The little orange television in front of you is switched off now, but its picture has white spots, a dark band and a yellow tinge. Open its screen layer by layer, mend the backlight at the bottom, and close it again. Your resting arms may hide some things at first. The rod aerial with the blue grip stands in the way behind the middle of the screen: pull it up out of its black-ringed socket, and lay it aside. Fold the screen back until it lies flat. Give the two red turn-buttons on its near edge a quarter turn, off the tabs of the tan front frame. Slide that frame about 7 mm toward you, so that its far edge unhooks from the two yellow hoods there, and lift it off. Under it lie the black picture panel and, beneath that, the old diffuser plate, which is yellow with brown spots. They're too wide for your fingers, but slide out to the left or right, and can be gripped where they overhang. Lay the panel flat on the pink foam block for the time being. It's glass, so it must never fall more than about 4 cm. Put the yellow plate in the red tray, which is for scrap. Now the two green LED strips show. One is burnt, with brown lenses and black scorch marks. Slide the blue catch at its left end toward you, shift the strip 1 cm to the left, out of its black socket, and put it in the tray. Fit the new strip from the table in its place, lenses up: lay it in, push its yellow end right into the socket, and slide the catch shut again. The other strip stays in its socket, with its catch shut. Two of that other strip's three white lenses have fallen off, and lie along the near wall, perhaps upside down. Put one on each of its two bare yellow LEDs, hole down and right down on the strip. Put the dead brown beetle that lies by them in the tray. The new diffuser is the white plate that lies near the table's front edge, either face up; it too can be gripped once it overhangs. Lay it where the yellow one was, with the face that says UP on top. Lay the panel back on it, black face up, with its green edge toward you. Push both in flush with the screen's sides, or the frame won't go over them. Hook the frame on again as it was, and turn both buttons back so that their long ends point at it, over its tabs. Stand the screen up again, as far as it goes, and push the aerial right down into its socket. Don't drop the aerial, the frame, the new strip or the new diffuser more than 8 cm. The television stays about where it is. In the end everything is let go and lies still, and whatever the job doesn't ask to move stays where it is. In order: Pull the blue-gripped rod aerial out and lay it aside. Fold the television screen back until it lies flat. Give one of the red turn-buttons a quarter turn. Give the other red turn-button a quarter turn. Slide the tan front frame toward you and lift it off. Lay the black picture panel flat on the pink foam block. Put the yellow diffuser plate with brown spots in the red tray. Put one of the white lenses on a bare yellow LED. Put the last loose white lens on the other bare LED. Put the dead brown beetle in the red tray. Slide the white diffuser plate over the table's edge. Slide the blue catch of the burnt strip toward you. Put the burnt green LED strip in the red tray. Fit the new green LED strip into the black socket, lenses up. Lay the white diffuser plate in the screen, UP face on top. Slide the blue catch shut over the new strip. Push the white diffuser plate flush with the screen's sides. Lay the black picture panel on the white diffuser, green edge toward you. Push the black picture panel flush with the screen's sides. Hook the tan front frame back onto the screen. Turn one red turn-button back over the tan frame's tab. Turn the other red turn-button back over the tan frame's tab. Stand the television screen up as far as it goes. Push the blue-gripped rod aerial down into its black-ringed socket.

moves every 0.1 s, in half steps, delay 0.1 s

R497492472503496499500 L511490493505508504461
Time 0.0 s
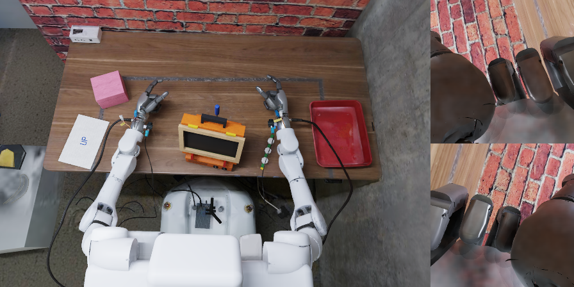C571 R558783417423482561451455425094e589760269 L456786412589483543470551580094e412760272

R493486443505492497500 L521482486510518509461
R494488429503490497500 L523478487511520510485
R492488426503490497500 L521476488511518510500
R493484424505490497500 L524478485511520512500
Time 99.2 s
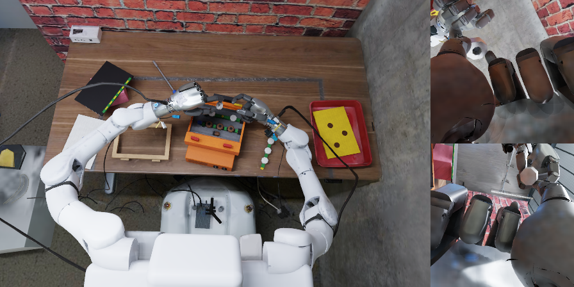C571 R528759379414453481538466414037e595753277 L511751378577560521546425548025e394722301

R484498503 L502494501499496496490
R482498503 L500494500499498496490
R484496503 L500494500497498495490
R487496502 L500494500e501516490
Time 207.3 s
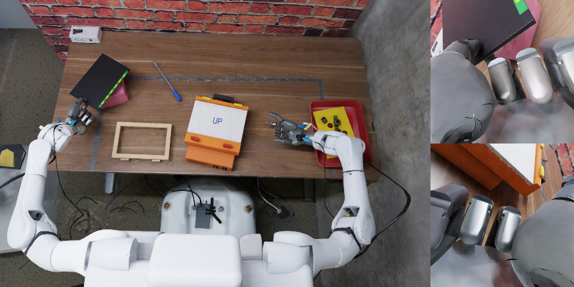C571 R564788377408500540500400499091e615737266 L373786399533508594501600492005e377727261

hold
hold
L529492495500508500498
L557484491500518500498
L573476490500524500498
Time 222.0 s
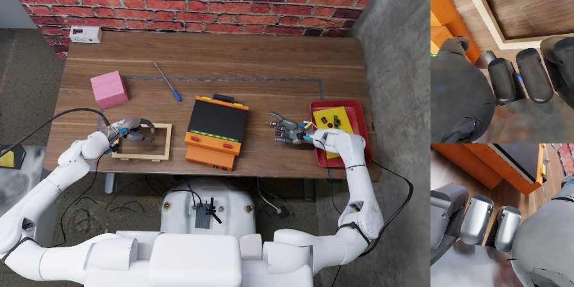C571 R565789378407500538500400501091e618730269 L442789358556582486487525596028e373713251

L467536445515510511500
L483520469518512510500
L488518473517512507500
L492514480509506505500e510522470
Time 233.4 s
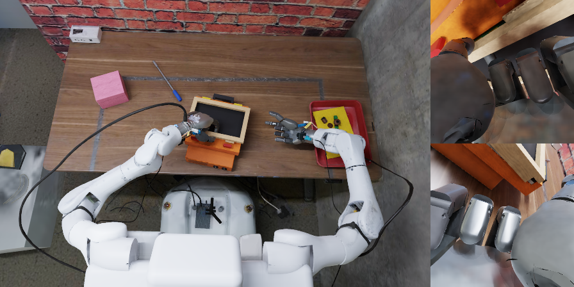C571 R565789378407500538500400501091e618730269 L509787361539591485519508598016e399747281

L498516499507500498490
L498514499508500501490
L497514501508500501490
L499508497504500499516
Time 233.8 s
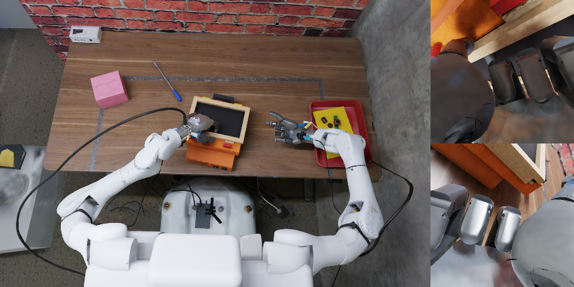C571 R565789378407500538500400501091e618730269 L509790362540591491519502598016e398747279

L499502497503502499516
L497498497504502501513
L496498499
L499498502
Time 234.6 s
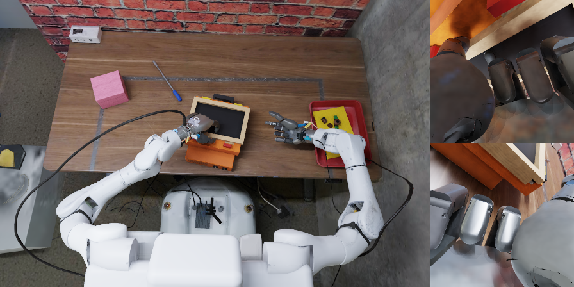C571 R565789378407500538500400501091e618730269 L509789363540592493519500598027e398747279

L501500509
L499500508
L500500506
L497494501
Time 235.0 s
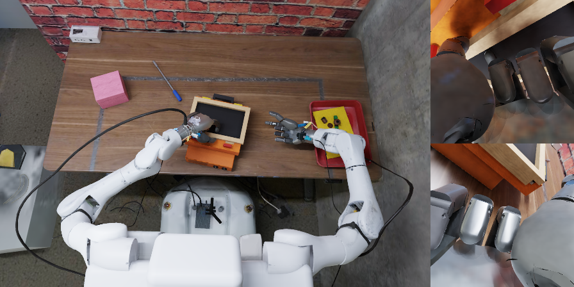C571 R565789378407500538500400501091e618730269 L509790363539592492520500598027e398747279

L496486494
L497476497
L499472497
L521446492500500500511
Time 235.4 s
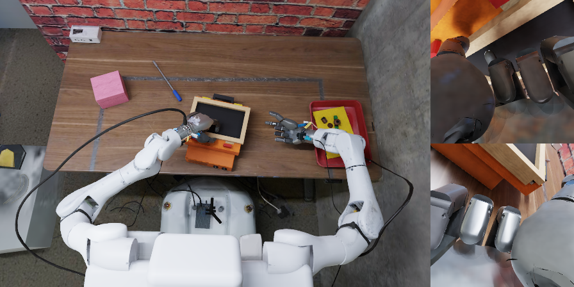C571 R565789378407500538500400501091e618730269 L509787362539592492520500598027e399747280

L545422485503500499511
L542438488503502497506
L521474492
hold
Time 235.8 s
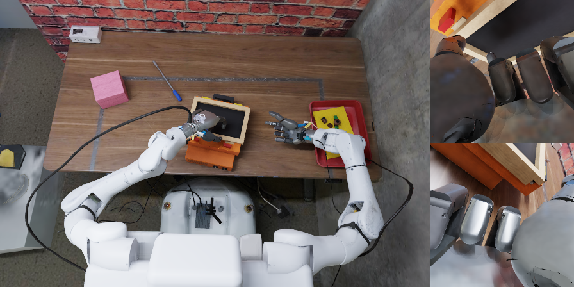C571 R565789378407500538500400501091e618730269 L515777360540591493520499598037e401747283

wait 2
L504502495505512504500
L510504489511526510500
L510508489515532511500
L509508492515532511500
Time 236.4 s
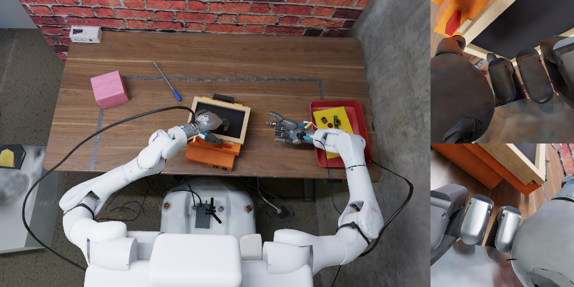C571 R565789378407500538500400501091e618730269 L517777358535593493534494594037e400745285

L509508492515532511500
L509506492515532511500
L509506490515534511500
L509506492515534511500
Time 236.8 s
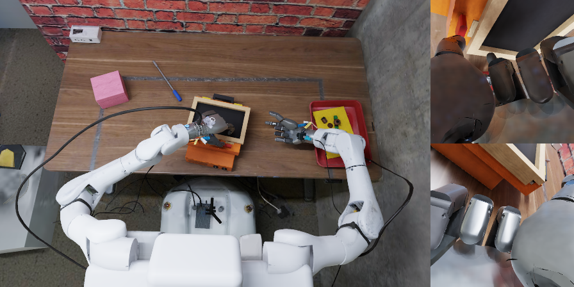C571 R565789378407500538500400501091e618730269 L520779355527596495553490584037e399741289

L510506495517532512500
L511506493517532512500
L508502494508520507500
L507500498506516506500
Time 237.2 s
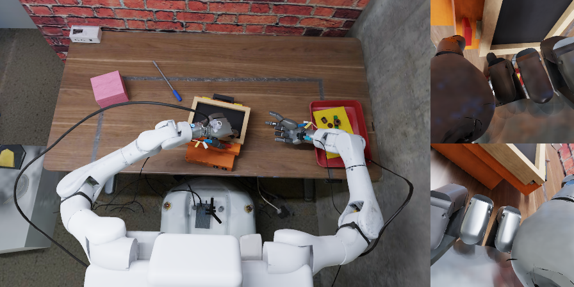C571 R565789378407500538500400501091e618730269 L522780353519598499571486569037e400738295

L508502494510520508500
L511504493511522506500
L511504493511522506500
L508504494510522508500
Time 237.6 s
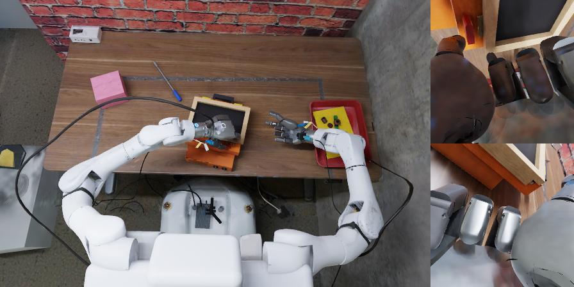C571 R565789378407500538500400501091e618730269 L523781351515599503580486558037e402736299

L511502493510522508500
L507500498505512504500
hold
hold
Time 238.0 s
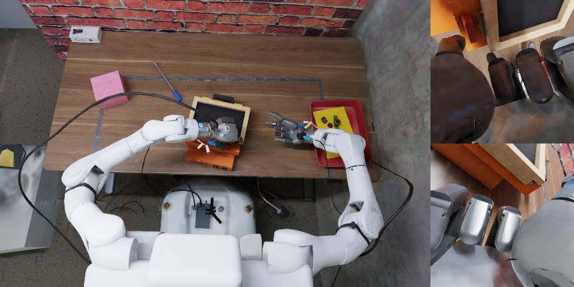C571 R565789378407500538500400501091e618730269 L525781350512599506587487548037e404734302

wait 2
L500508500
L500516500
L499522502
L501524498
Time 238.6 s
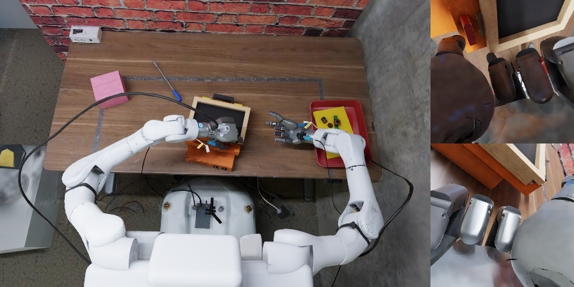C571 R565789378407500538500400501091e618730269 L525783351512599507587486548037e405734302

L498516506
L494508513
L493502521
L498500525
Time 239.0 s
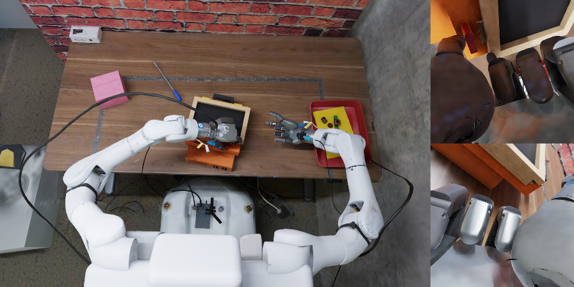C571 R565789378407500538500400501091e618730269 L524785352512599506587487548037e405735302

L503500522
L506500519
L509498518
L510498516
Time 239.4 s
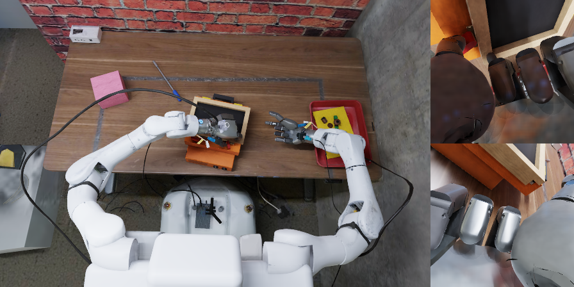C571 R565789378407500538500400501091e618730269 L525786356512599506587487548037e407734304

L507498511
L503498503
L496476499
L492456498
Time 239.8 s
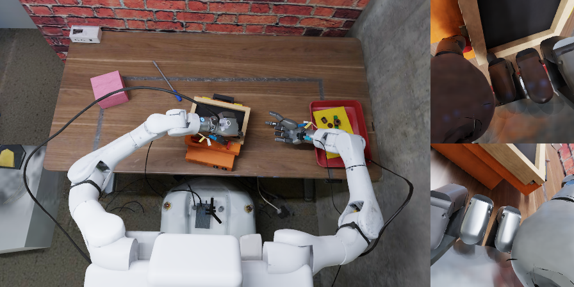C571 R565789378407500538500400501091e618730269 L526785357512599506587487548037e408734305

L495462503
L496484507
L497498503
hold
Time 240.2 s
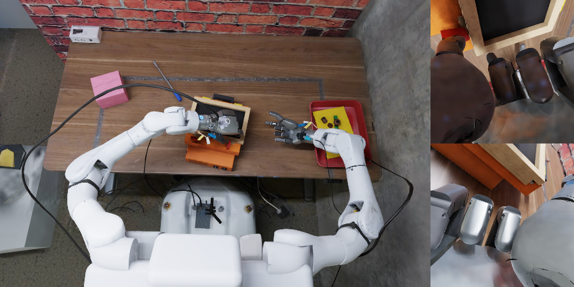C571 R565789378407500538500400501091e618730269 L525780357512599506587487548037e406732305

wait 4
L468496502
L438492503
L420492506
L422498502
L422504502
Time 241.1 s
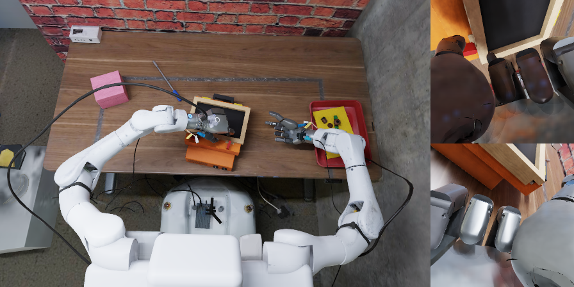C571 R565789378407500538500400501091e618730269 L512778357512599506587486548037e399729301

L428506502
L451506501
L460508500
L463510496
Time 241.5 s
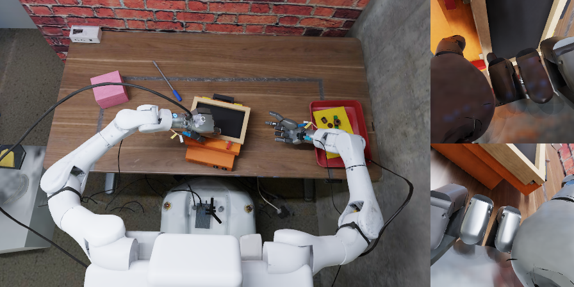C571 R565789378407500538500400501091e618730269 L502778358512599507587486548037e393726297

L462510500
L468510500
L475508500
L479508500
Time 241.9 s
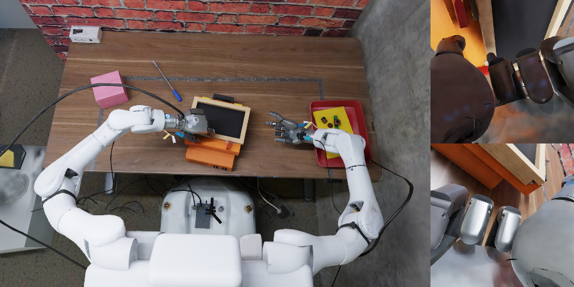C571 R565789378407500538500400501091e618730269 L496780357512599506587486548037e390724294

L483506501
L483506501
L483506501
L483508501
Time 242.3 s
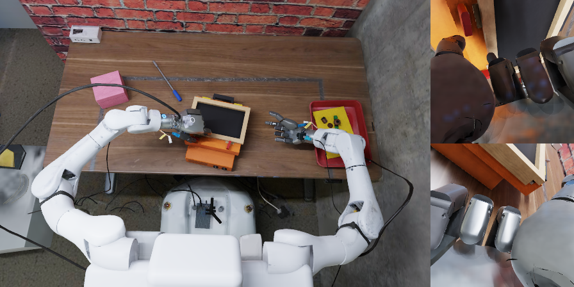C571 R565789378407500538500400501091e618730269 L493780357512599506587486548037e389724293

L487506500
L494504498
hold
hold
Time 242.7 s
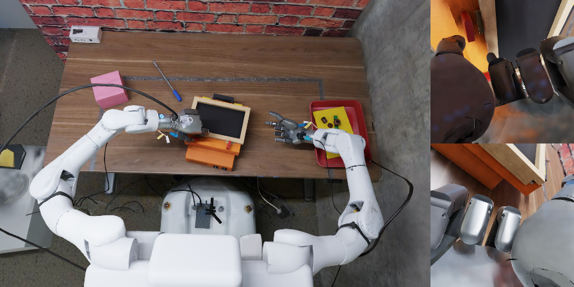C571 R565789378407500538500400501091e618730269 L491781357512599506587487548037e388723293

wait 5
L499510502
L499520502
L499524502
L501526498
L498516508
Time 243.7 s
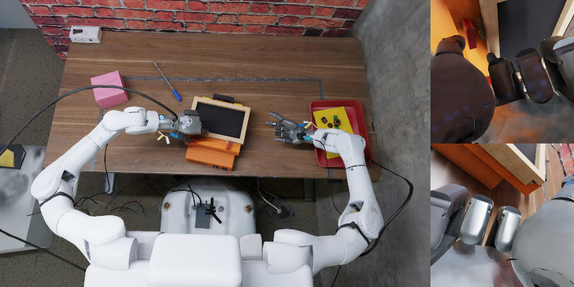C571 R565789378407500538500400501091e618730269 L491784358512599507587486548037e388724293

L494508517
L498500525
L504498527
L511498525
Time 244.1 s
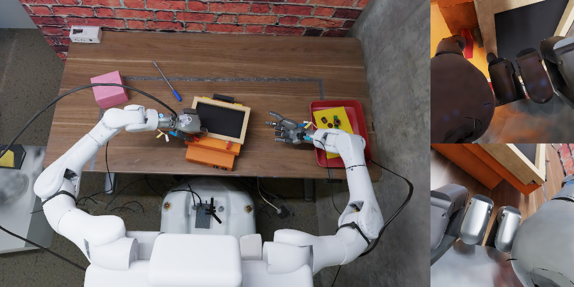C571 R565789378407500538500400501091e618730269 L490786361512599506587487548037e390725294

L514498521
L511498512
L504498506
L497476501
